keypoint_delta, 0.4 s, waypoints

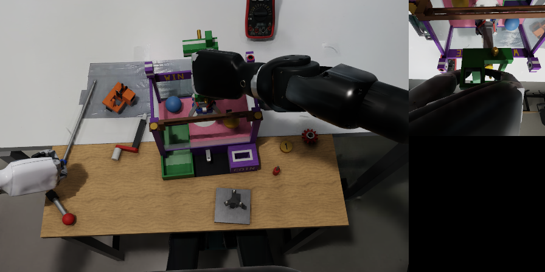R 1 630 396, -3 81 58, -100 1 -7, 15, tips -6 91 167, -6 133 175, -16 97 119, -34 98 119, -51 98 109. L -362 795 290, 4 64 77, 96 19 -21, 31, tips -14 92 170, -15 148 177, 1 103 122, 22 107 121, 38 110 118. Camera 872, -3 92 40, 100 3 0

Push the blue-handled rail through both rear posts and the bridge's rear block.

R499509499482500501512499503t500500500m500500500r500500500 L500500500504500499496499500t500501500i500499500m500500500
